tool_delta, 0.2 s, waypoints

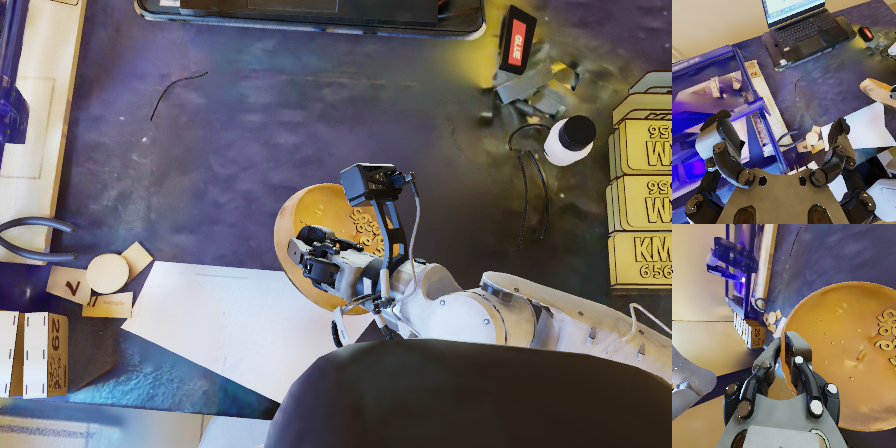R -46 839 139, -76 50 42, 62 76 20, 5. L -385 680 215, 38 56 74, 88 2 -48, 120. Camera 991, 0 98 19, 100 0 0

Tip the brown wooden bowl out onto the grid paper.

R494467516507501522495
